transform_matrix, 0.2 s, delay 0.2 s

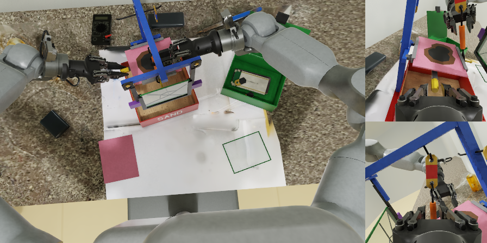R 511 55 249, -18 97 -14, 87 9 -48, 29. L 528 159 156, 9 -87 -48, -93 -25 27, 29. Camera 129 1 1044, 24 -2 -97, -7 -100 0
right matrix: 0.452 0.874 -0.180 0.511 0.205 0.095 0.974 0.055 0.868 -0.477 -0.137 0.249; gripper: 0.029
left matrix: 0.353 -0.931 0.092 0.528 -0.422 -0.246 -0.873 0.159 0.835 0.269 -0.480 0.156; gripper: 0.029

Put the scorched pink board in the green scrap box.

right matrix: 0.450 0.873 -0.189 0.512 0.209 0.103 0.972 0.054 0.868 -0.477 -0.136 0.251; gripper: 0.030
left matrix: 0.352 -0.931 0.093 0.529 -0.421 -0.246 -0.873 0.160 0.836 0.269 -0.479 0.156; gripper: 0.030
